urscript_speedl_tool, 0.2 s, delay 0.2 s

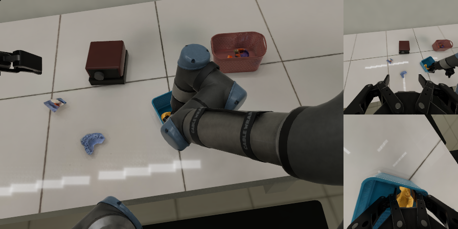R -35 833 449, -19 98 -9, -67 -19 -72, 47. L -346 445 380, 2 88 47, 100 -2 -2, 88. Camera 866, -6 86 51, 100 6 0

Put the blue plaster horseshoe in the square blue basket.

speedl(in_tool([0.078, -0.042, -0.201, -0.08, -0.04, -0.01]), a=5) # right
rq_move(0) # right
speedl(in_tool([0.000, 0.000, 0.000, 0.00, 0.00, 0.00]), a=5) # left
rq_move(0) # left
